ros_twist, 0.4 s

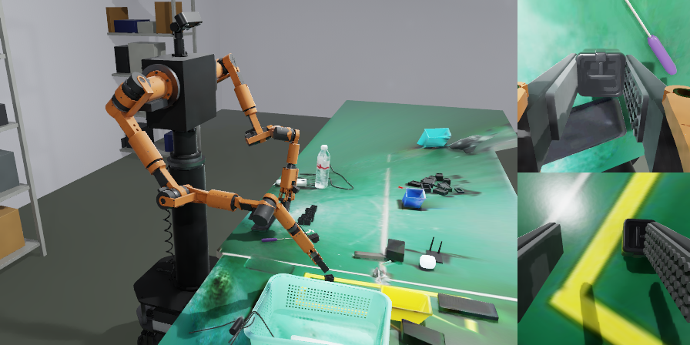R 670 -287 56, 48 33 -81, 56 -83 1, 55. L 443 8 89, -5 -27 -96, -21 -94 28, 28. Camera 935 -1682 909, -32 88 -34, 94 34 0

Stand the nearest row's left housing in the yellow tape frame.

right_twist: {linear: {x: -0.351, y: 0.437, z: 0.100}, angular: {x: 0.29, y: -0.18, z: 1.25}}
right_gripper: {position: 0.056}
left_twist: {linear: {x: 0.000, y: 0.000, z: 0.000}, angular: {x: 0.00, y: 0.00, z: 0.00}}
left_gripper: {position: 0.018}
